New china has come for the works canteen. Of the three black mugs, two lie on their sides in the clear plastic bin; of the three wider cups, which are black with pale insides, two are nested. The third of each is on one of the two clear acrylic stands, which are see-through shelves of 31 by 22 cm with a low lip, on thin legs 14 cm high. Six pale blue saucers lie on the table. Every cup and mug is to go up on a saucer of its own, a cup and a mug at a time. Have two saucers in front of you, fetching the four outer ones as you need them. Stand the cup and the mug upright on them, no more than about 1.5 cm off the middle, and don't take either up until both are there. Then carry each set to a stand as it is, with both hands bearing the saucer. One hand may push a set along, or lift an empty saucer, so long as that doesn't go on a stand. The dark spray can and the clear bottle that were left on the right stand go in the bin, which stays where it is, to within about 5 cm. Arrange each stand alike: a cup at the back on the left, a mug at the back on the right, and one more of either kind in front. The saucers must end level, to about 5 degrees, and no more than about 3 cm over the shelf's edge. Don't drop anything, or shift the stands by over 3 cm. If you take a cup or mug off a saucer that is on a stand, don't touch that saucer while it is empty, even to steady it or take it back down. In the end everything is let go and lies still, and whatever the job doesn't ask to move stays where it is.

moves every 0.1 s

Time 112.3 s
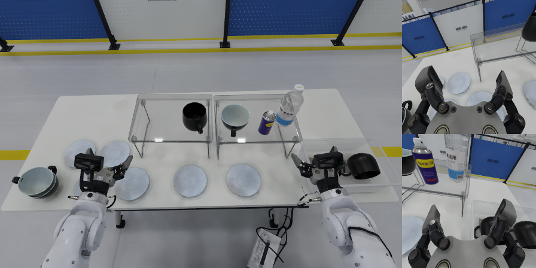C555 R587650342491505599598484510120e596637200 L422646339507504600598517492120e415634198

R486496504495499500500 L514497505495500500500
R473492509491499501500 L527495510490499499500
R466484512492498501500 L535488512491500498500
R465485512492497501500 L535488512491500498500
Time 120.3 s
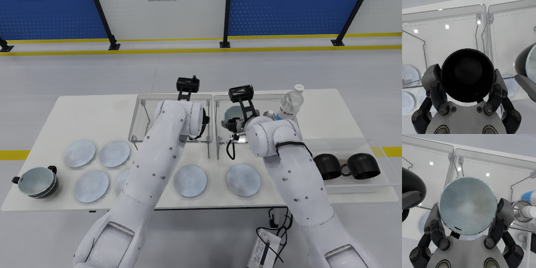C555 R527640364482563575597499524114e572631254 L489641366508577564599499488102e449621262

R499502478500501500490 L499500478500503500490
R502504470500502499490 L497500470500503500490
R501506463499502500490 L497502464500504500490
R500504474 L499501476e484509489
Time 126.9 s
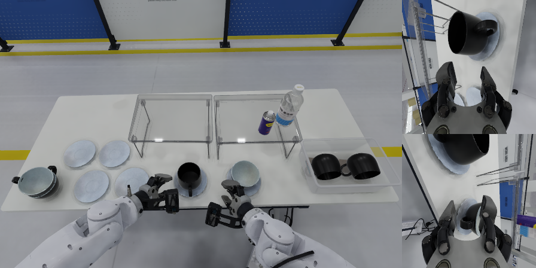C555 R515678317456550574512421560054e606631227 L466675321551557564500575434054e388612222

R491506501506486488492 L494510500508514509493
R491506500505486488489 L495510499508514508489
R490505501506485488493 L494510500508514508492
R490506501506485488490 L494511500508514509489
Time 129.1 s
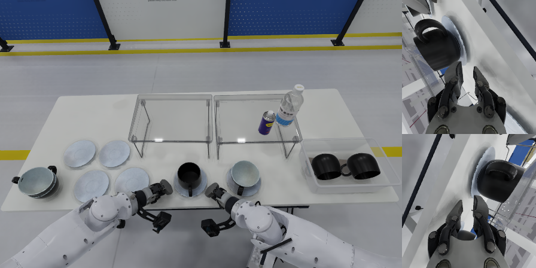C555 R502689319444558559451419533023e602627243 L464689322564558551448581473022e390612231

R489505507 L510505505
R489504507 L513504504500500499500
R495503505 L506503503
R495501504 L504502503
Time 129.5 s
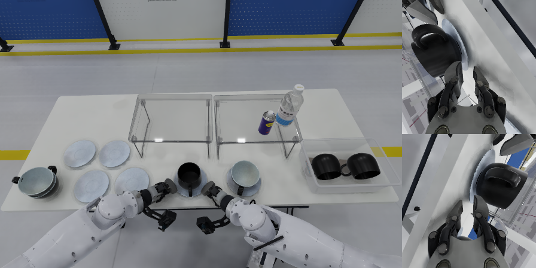C555 R499690321444558560451419533023e598629245 L468691324564557551449582473022e393615232

R493500504 L505501503
R493501504 L507501503
R494501503 L505501502
R495503502500500500478 L504503502500500500478
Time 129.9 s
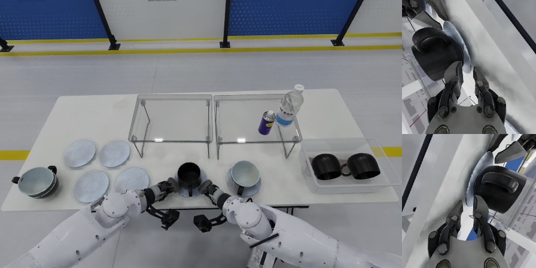C555 R496690323444558560451419533017e596629246 L471691325564557551449582473016e394616233

R496505502499500500478 L503505502500500500478
R497504502500500500490 L503504501500500500490
R498502500 L503502499500500500495
R498502498 L503501498499500500495
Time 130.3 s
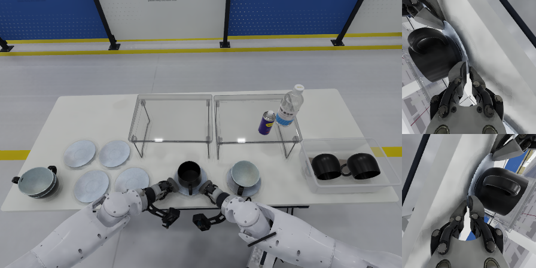C555 R496691324444557560451419532005e594630246 L470692326564557552449582473006e395616234

R498502497 L503501497499501500495
R498502497 L503501497
R498502497 L503502497
R498502497 L503501497
R498502497 L503501497
R498502497 L503501497
R498502497 L503501497
R498502497 L503501497
R498502497 L503501497
R498502497 L503501497
R498502497 L503501497
R498502497 L503501497
R498502497 L503501497
R498494497 L503493497
R498486497 L503486497
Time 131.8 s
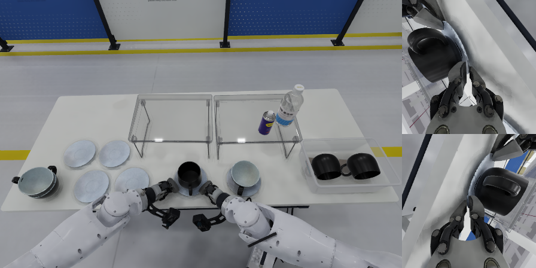C555 R496691323445558559451420533005e595629246 L470691325563558551448581472006e394615234

R496474499 L501473499
R495464503 L500463502
R493457505 L498456505502499498495
R492455504501499501496 L497454504502499498495
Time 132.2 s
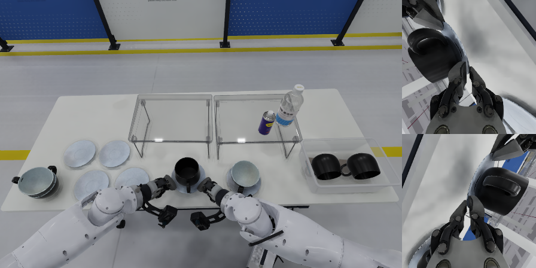C555 R495679322445559558450420534005e597628247 L469680324563559551448580471006e389610232

R490454504 L496453504
R490453505 L495452505
R490455509502499502496 L495453509502499499495
R490456514 L495454513
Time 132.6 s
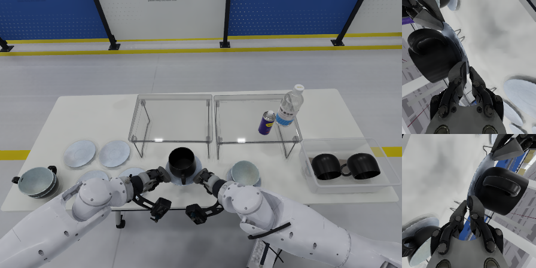C555 R492663324444559558450420533005e597625251 L466664326562559551449580470006e385603231

R492461521501498501496 L497460521
R494466526 L498465526503499499495
R495475532 L500473532502498499495
R496481535 L500479536
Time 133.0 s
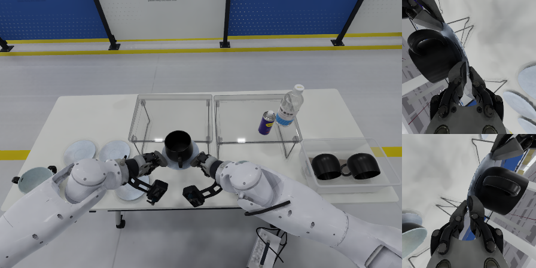C555 R490654333443559557449420532005e594622257 L464655334561559553449580469006e385601235

R497483536501499501496 L501481537e515510520
R497487523e497485517 L502486524e510507512
R497490524e496484517 L502488525
R497492531 L501490532501499499495
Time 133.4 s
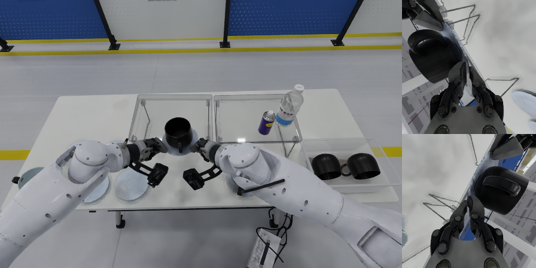C555 R490650346442559556449420532005e591616265 L464651347561559553449580469006e390604242

R497489537501498501496 L502488538
R497491524 L502489525
R497495520 L501493522
R497499523 L501497525
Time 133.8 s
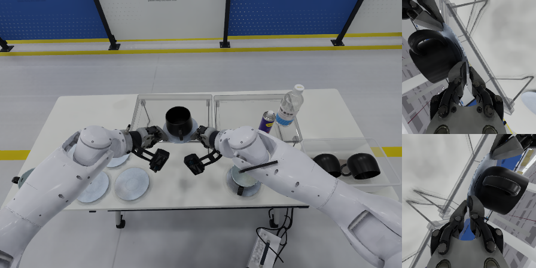C555 R489649357442559556449420531005e587611270 L464650357561559554449581469006e396605250

R497501524 L502499526
R497503520 L502502522
R497502511 L501500513
R497502508 L501501510
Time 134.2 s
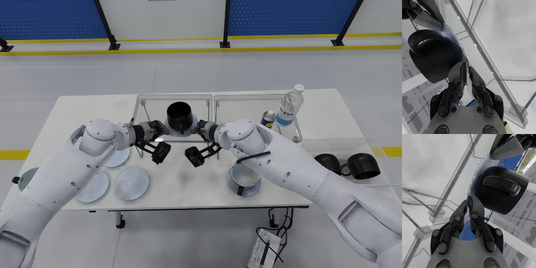C555 R489652364442559556449420531005e582609273 L464653364561559554450581469006e400605255

R497503509 L502502511
R497504507 L502502510
R496503504 L501501507
R496503502 L501501504
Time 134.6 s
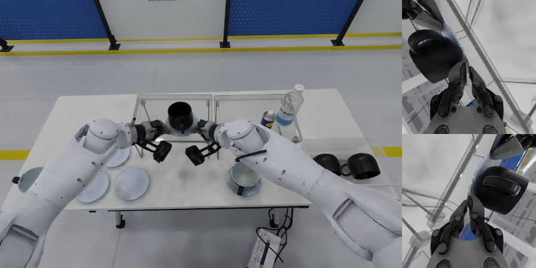C555 R490655366442559556449420531005e580609273 L464656366561558554450581469006e403606257

R496503502 L501501504
R496501501 L501500503
R496500499 L501499501
R496500498 L501498500
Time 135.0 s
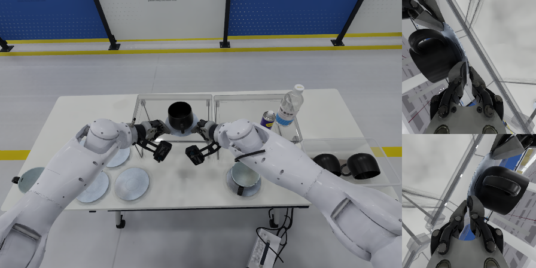C555 R489655367442558556449420531005e579609273 L464656367561558555450581470006e404606258

R498497497500499500518 L502498500
R500495496500499500518 L502498500
R501495497500499501514 L501498501
R501497499 L498499501
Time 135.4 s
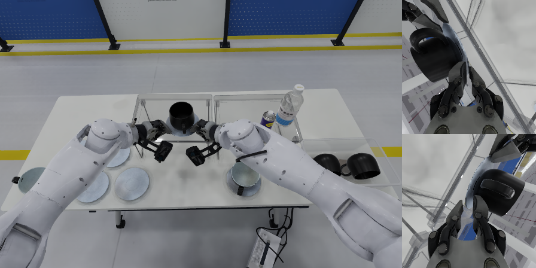C555 R490655366441559556449420530022e581609273 L465656367561558554450581470005e404606258

R500498500 L498500501
R499498500 L498500501
R499498500 L498499501
R499498500
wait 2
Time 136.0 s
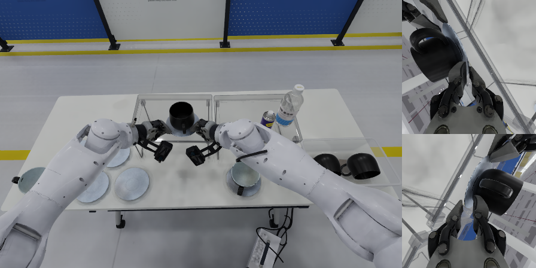C555 R490654366441558556449419530022e581609273 L464656367561557554450581470005e404606258

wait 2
R505497497 L499499501
R510494495 L499498501
R515489493 L499498500
R516485491 L500498500
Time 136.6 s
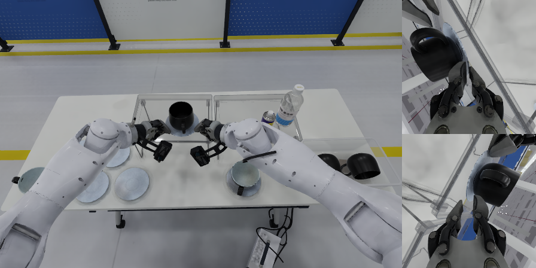C555 R493652364441558555449419530022e585609272 L464656367561558554450581470005e404606258

R514481492 L504499506
R511479493 L508499511
R505487496 L512499516
R501494500 L514500517
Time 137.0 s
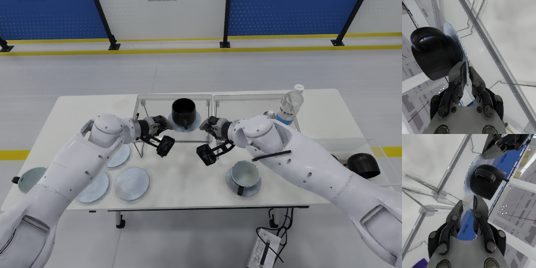C555 R498645362440558556450419530022e592608270 L467655372561557555451582470005e408605262

L514501518
L513501518
L512501517
L511501515
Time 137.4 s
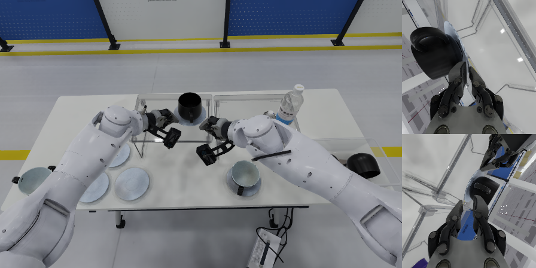C555 R498645362440558556449419530022e592608270 L471655380561557555451582470005e417604268

L508501511
L507502508
L506502507
L506501506
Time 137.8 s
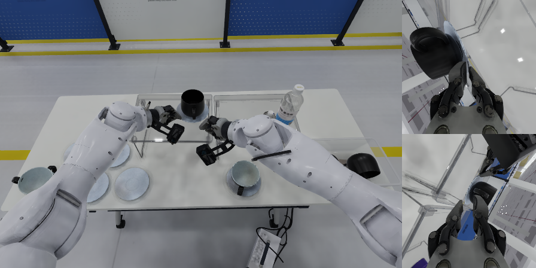C555 R498645362440558556449419530022e592607271 L473655383561557555451582470005e423602272

L506501506
L506501506
L502501502500500500518
L498500498500500500518
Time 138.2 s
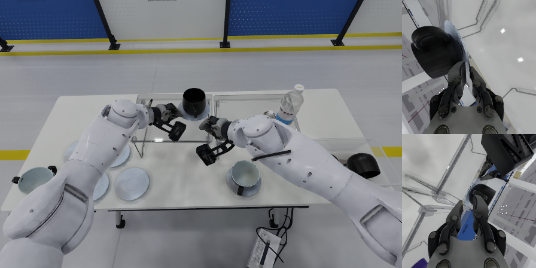C555 R498645362440558556449419530022e592607271 L474655385561557555451582470014e426601274

L498500498500500500513
hold
L502501499
L502501499
L502501499
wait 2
R507500492500501500500 L493496497
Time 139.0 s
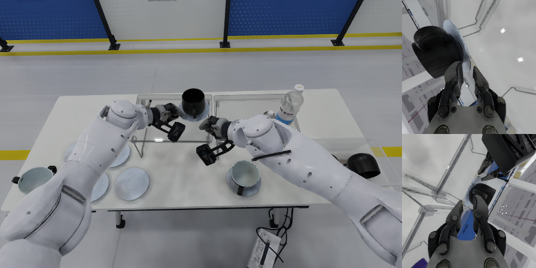C555 R499645362441558556449419530022e593608270 L473654384561557555451582470021e423601273

R513500484 L486491494
R515501478500501500500 L482481489
R514500477 L484474485
R508500484500501501500 L492479490
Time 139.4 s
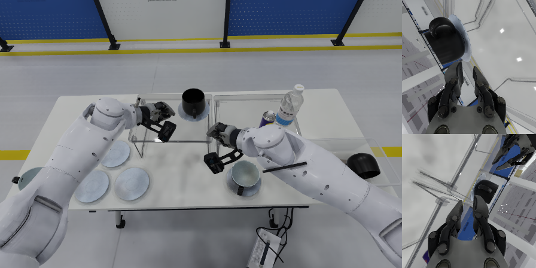C555 R505645355442558557449419531022e601609265 L466647380561557555451582469021e413601268

R511500482 L508491484501502500500
R517499474500502501500 L520498475500503500500
R522500470 L524499470500503500500
R511500479 L515498481
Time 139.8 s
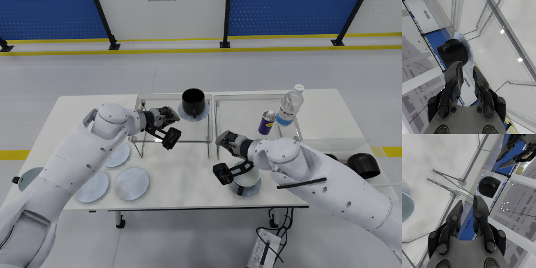C555 R512645346444558559450419532022e609610257 L473646371562557553450581471021e408604263

R513501480499501500500 L516500481501503500500
R519501475500502500500 L518501477
R522503471500502500500 L524502470500503500500
R512501480 L516500481
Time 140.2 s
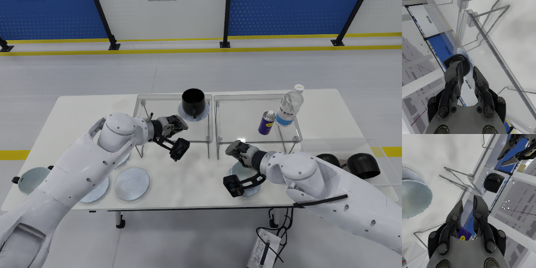C555 R520646337446558560451420534022e617609250 L481646363564557552449581473021e405607259

R513505482500501501500e515492485 L514503482500502499500
R519509479e519490480 L517508478500502500500
R524516474499502500500 L523512471499503500500
R513510482 L514507482
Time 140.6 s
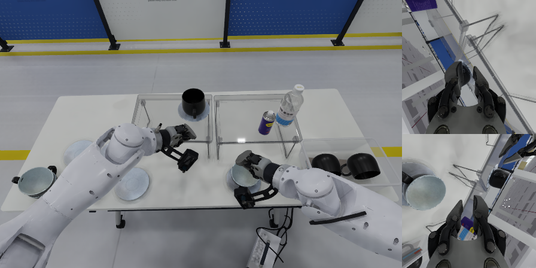C555 R528650330447558562452419535022e624606242 L488649354565557550449582474021e404610256

R513513486 L512511483500502500500
R518518485500502500500 L515517480500502500500
R524526482499503499500 L520522474500503500500
R512517486 L513514483
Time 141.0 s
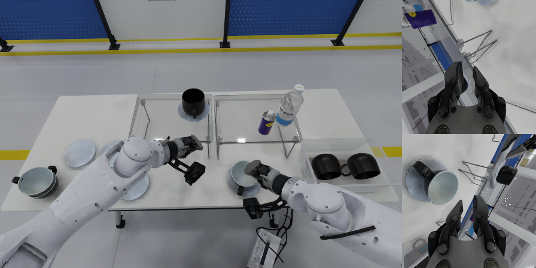C555 R535656325449558563453419536022e628603236 L493655347566557549448582475021e405613253

R513519490 L512516485500502500500
R516523490500501501500 L514521484500502500500
R523532488499503500500 L518528477499503501500
R514522491 L512517485
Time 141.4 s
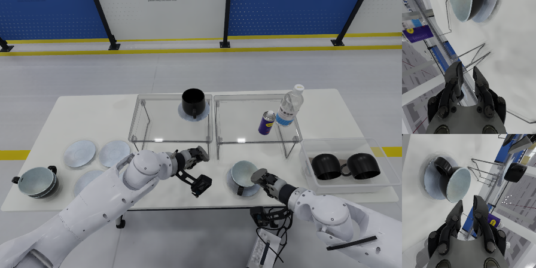C555 R541665321449557565455419536022e629602232 L499663341567557547447581476021e406616251

R515522492498501499500 L512517486500502500500
R518525492499502500500 L514522484501502500500
R523532489 L516530478499503500500
R514522491 L510519486
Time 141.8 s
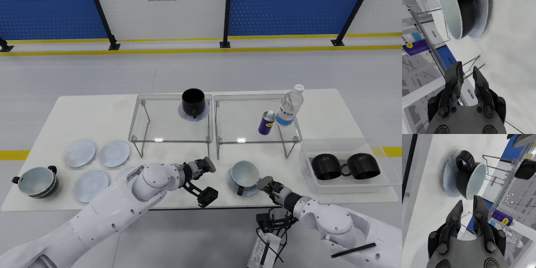C555 R548674319451558565455419538022e630602230 L504671334569557545447582478021e409620249

R514520492499502499500 L509517488500502500500
R515520493 L511518487
R516523491499502500500 L511522484499502501500
R514519493 L509517487
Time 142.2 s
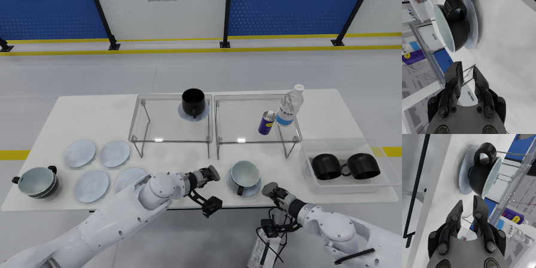C555 R553681317452558566456419539022e631602228 L508678330570557543446582479021e411622248

R510515494 L507513491
R506509496 L504508494
R502504498 L503507496
L504506496500501500500
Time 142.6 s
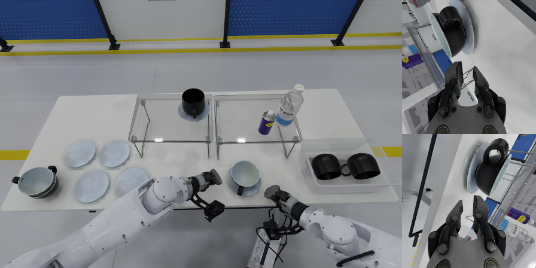C555 R555684316453558566456419540022e631603227 L510681328570557543446582479021e412623247

L505508494
L504507495
L503507495
L503506495500501500500
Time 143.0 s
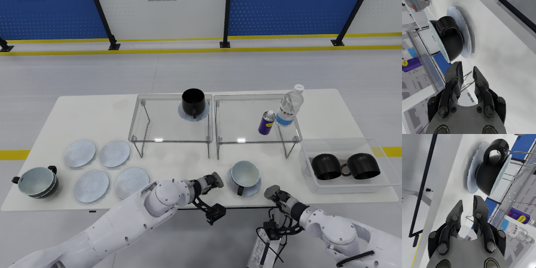C555 R555684316453558566456419540022e630603227 L511683326570557543446582479021e413624246

L503506496
L502504498
L501502498
hold
